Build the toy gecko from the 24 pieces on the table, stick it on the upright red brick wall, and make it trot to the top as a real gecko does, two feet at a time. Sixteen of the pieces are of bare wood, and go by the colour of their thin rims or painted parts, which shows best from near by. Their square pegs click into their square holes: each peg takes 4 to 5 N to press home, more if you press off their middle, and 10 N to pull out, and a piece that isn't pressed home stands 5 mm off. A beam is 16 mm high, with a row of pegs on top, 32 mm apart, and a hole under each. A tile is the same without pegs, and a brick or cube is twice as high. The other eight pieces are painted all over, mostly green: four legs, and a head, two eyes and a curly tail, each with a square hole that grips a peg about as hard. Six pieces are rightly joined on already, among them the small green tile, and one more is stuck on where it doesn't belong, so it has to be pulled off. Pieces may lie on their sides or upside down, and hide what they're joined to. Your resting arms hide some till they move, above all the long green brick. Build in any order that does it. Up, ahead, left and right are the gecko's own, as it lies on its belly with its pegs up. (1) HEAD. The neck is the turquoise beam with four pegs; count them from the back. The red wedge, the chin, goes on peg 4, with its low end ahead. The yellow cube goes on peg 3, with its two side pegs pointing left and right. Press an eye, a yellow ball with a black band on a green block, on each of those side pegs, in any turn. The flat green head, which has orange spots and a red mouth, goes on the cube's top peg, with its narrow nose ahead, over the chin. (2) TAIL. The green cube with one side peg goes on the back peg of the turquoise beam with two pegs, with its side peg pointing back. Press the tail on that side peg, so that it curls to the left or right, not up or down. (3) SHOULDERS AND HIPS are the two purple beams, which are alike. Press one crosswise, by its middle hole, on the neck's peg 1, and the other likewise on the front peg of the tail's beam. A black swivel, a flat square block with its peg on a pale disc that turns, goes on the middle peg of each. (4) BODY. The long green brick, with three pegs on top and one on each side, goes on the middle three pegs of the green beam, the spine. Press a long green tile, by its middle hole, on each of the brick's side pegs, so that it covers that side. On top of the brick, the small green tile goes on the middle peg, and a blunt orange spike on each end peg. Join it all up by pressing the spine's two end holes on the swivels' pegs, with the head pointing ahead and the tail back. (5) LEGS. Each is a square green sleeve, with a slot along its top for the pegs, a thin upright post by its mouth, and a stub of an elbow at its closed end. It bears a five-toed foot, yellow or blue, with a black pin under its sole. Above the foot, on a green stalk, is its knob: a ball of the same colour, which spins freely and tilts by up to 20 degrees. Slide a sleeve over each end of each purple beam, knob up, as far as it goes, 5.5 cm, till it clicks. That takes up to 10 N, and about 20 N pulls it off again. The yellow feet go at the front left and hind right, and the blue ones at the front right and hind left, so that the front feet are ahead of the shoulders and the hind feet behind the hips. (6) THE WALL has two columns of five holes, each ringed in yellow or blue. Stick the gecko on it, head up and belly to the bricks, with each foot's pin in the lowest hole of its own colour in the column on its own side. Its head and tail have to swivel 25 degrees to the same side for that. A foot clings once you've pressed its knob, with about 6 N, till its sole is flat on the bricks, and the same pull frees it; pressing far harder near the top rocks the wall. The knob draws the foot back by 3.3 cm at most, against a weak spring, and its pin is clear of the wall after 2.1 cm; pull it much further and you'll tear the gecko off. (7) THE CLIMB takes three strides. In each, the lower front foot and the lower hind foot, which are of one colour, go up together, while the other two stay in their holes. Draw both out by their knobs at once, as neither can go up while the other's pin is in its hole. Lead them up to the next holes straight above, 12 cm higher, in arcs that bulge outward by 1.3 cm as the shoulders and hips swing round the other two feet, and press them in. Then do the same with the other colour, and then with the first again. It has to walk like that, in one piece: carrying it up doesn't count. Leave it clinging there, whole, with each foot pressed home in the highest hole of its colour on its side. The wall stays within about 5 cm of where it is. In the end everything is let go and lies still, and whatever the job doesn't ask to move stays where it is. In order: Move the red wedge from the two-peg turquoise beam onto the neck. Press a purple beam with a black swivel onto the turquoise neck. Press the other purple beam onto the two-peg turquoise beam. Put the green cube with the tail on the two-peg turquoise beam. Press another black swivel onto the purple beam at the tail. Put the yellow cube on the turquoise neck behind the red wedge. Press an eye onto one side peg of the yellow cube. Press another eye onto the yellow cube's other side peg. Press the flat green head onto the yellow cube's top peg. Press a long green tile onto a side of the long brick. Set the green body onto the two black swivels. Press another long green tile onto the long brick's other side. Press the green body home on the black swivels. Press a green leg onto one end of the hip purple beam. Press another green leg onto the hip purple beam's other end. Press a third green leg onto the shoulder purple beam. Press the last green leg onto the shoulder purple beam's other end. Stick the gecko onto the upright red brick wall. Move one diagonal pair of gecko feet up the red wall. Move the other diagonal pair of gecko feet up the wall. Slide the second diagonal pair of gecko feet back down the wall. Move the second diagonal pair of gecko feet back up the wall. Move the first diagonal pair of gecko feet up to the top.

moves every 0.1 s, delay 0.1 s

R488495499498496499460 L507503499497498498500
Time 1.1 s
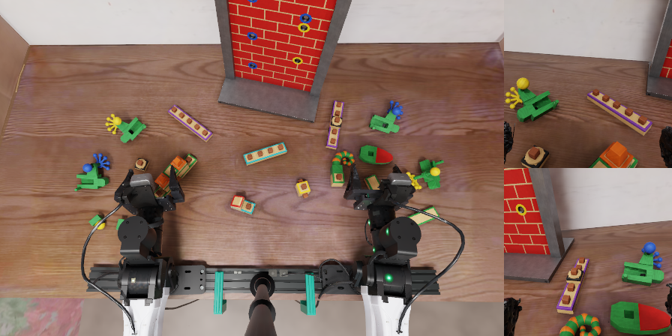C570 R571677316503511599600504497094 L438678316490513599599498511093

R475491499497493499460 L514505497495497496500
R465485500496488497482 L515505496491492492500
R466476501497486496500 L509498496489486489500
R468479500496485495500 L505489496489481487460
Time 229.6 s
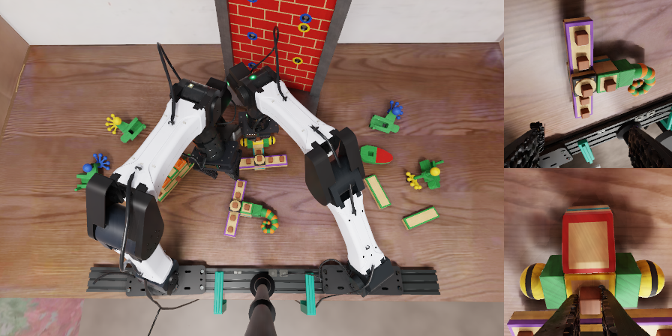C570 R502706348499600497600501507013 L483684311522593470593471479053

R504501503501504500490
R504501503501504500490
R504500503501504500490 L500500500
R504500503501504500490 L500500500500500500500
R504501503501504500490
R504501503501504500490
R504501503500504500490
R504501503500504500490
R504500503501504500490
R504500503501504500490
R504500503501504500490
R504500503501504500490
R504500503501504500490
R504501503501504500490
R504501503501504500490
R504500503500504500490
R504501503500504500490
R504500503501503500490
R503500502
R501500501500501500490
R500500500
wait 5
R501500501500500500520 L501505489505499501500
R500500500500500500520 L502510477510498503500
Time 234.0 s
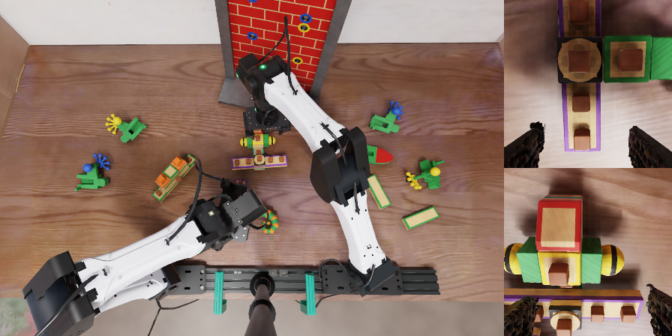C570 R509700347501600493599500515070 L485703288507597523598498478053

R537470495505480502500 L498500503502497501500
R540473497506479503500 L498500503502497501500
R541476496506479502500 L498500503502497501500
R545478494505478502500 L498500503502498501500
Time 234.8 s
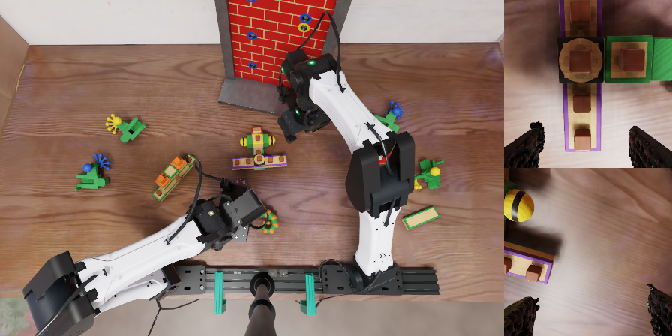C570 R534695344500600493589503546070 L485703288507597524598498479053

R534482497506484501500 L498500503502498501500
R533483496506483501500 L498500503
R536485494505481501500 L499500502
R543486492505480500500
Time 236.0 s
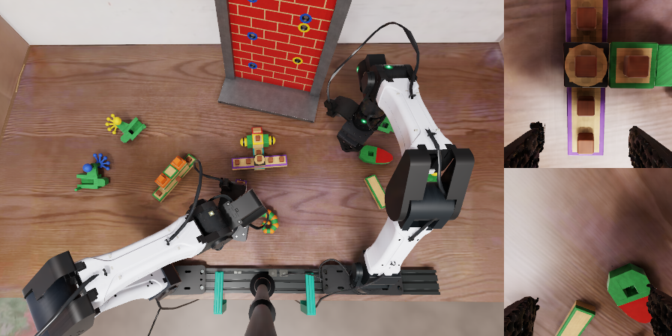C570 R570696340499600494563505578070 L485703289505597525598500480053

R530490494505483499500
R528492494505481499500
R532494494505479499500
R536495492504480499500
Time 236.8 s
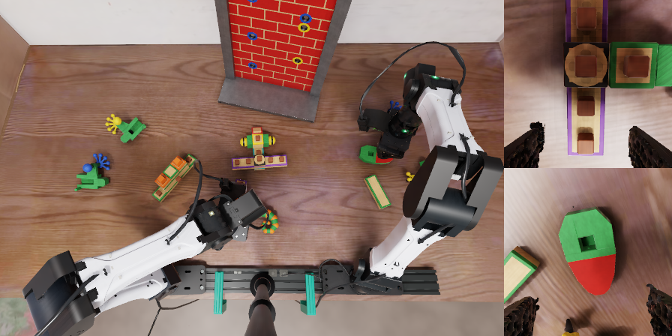C570 R590699338499600498537502593070 L485703289505597525598500480053

R510503495502487499500
R505506495501491499500
R502506495501494499500
R502506495500496500500
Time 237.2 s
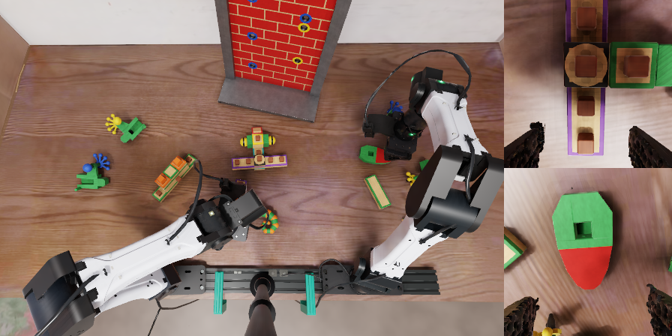C570 R593702338500600499526500597070 L485703289505597525598500480053

R502506495500497500500
R503507495
R502508494
R501505495
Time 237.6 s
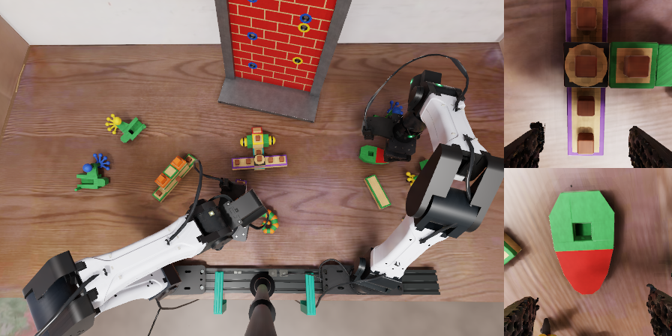C570 R594704338500600500524500597070 L485703289505597525598500480053

R501502495
R501500496
R501499496
R501499496
R500499496
R500499496
R501499496
R500499496
R500499496
R500499496
R501499496
R500499496
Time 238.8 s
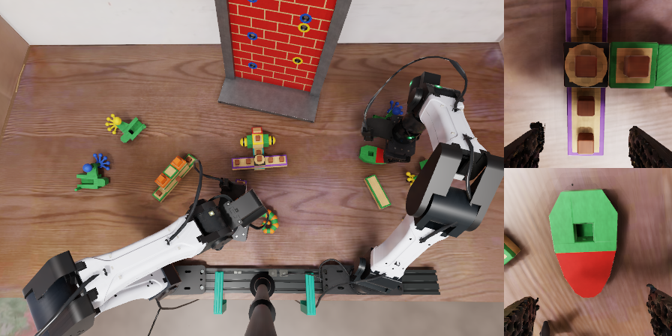C570 R594705338500600499524501597070 L485703289505597525598500480053

R501498497
R501498497
R501498497
R501508498 L500510503
R502516498 L501517506
R501517496 L499518504
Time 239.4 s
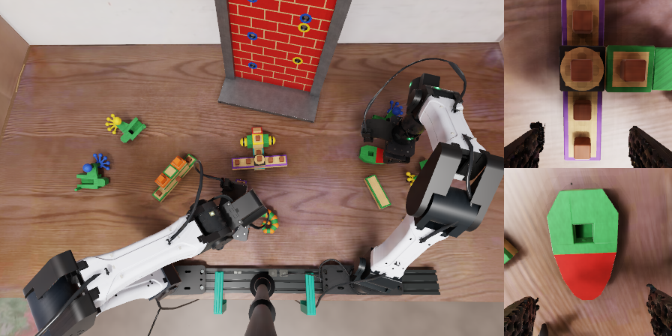C570 R594707338500600500524500597070 L486705289507596526598499480053

R501516495 L497515504
R501513496 L498513505
R500512497 L498512504
R500510496 L498511503
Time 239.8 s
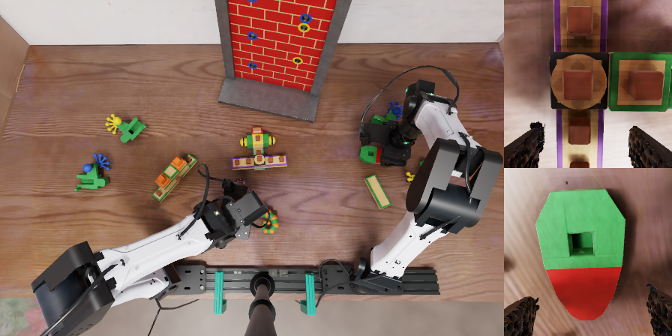C570 R595713338500600500524500597070 L486710290506596526598499481053

R500507497 L498507503
R500506497 L498507503
R500507497 L499507503
R500508497 L498508503
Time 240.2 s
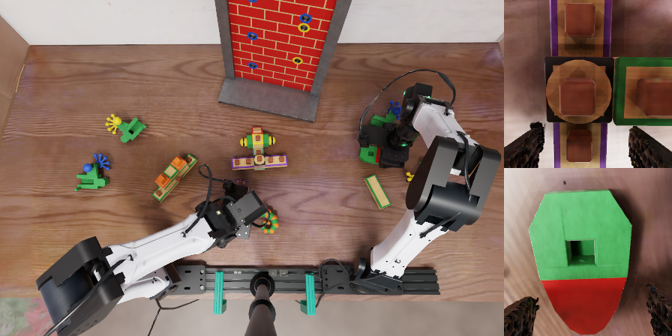C570 R595715338500600500524500597070 L486713291506596526598499481053

R500508496 L498507502
R500504496 L498504502
R500501497 L499502501
R500500498
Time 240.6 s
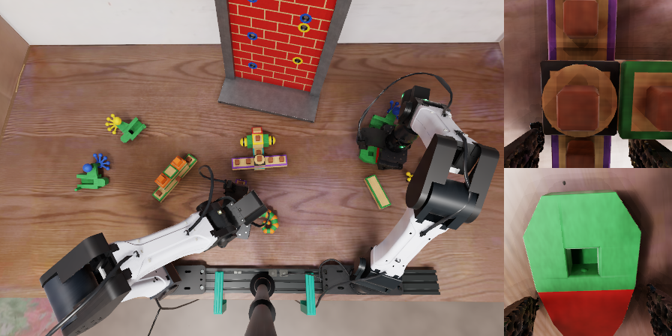C570 R594718338500600499524500597070 L486715291505596526598500481053

R500500498
R500499498
R500499498
R500499498
R500499498
R500499498
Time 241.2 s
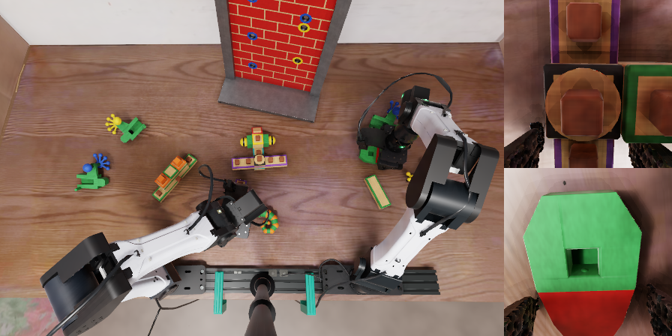C570 R594718338500600499524501597070 L485715292505596526598500480053

R500499498
hold
hold
R501498500
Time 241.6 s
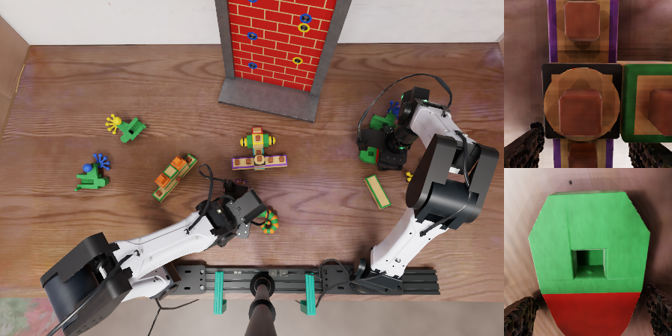C570 R594718337500600499523501597070 L486715292505597525598500480053

R501498500
R500498501
R500497501
R500497501
R500497501501501499466 L500500500501500500468
R500497501501501499466 L500500501501500500468
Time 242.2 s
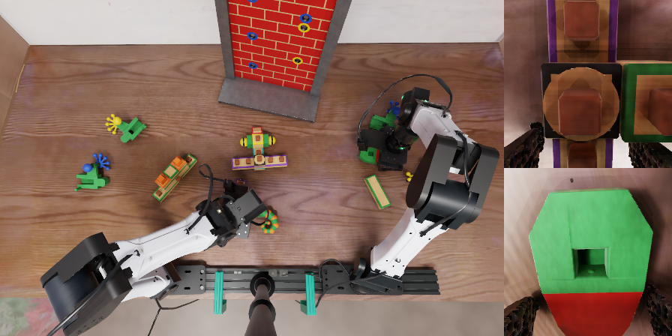C570 R595718337500600499523501597053 L486715292506597525598500480037

R500497501501501499485 L499500500500500500485
R500497501501501499492 L499500500500500500490
R500497501501501500492 L499500500500500500490
R500497501501501500492 L499500500500500500491
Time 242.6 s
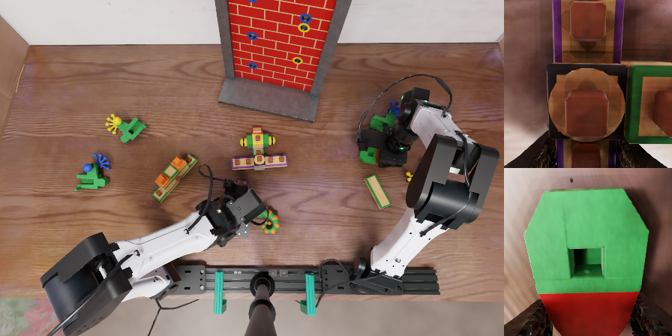C570 R595718337500600499523501597046 L486715292506597525598499480031

R500497501
R500497501
R500497501 L499485500
R500497501 L499470500
R500497501 L503467502
R500497501 L516469511505508494490
R500497501 L518474512505516494490
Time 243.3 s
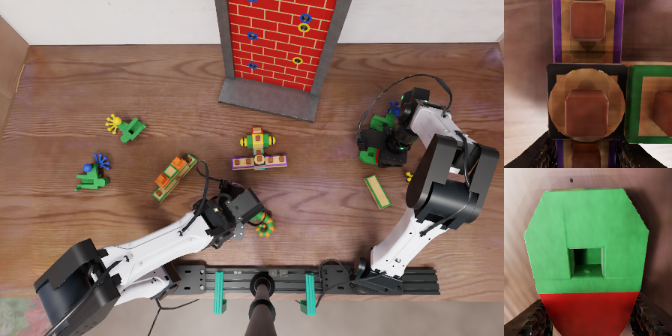C570 R595718337500600499523501597046 L483711290503597523598502479031

R500497501 L516478510503522496490
R500497501 L516479510503526497490
R500498501 L518480510503527496490
L519481510503528496490
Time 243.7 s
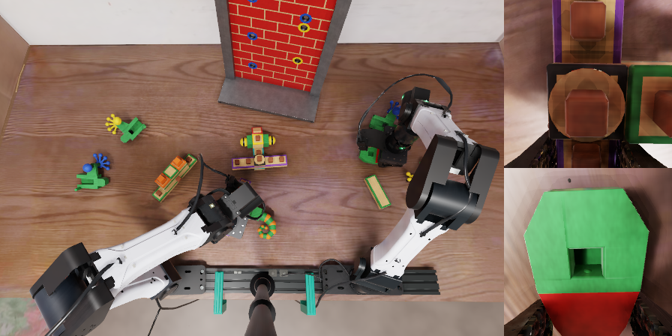C570 R595718337500600499524501597046 L484709292507597521591502459031

L520482511504529496490
L521482511504530495490
L522483512503530495490
L522485511503529496490
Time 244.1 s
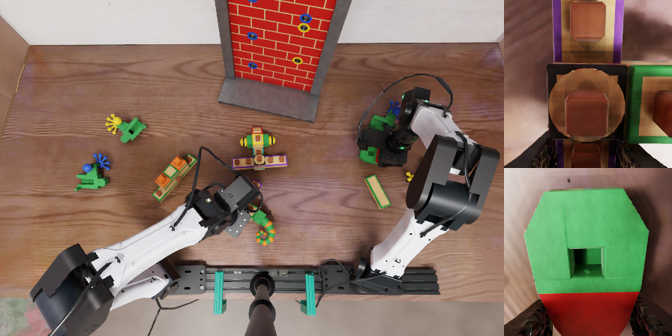C570 R595718337500600499524501597046 L486707294513597518577501436031

L522486511503529496490
L522487510503530496490
L522488511503530495490
L522488511503530495490
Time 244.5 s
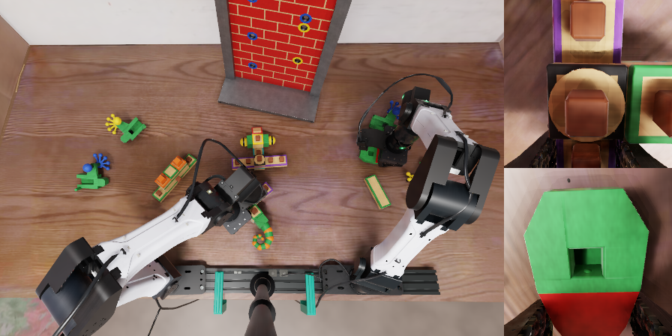C570 R595718337500600499524501597046 L489707295517598514560501420031

L522489510503530495490
L522490510503530495490
L521491510502529495490
L521492510502529495490
